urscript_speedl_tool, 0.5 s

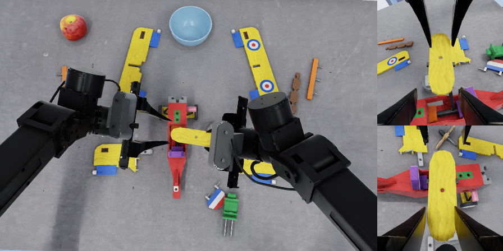R 49 606 177, -60 74 30, 14 -27 95, 31. L -49 598 195, 88 48 1, -15 30 -94, 43. Camera 766, 0 95 32, 100 0 0

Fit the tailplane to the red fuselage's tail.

speedl(in_tool([0.002, 0.002, 0.002, 0.00, 0.00, 0.00]), a=5) # right
rq_move(198) # right
speedl(in_tool([-0.002, 0.001, 0.001, 0.00, 0.00, -0.01]), a=5) # left
rq_move(134) # left
